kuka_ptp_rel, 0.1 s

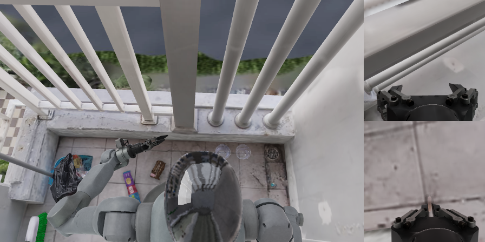R joints -106 69 47 90 -66 6 -57, -15 -447 11, -12 -3 -99, 98 -16 -11, 6. L joints 61 -40 4 -78 -86 18 74, 368 128 396, 29 -92 26, -50 9 86, 96. Camera -4 30 1555, 37 2 -93, 1 -100 -1

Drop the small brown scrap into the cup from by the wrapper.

R: PTP_REL {A1 -1.07, A2 0.05, A3 0.55, A4 2.18, A5 0.40, A6 -0.33, A7 -1.19}
R: GRIP(0.0)
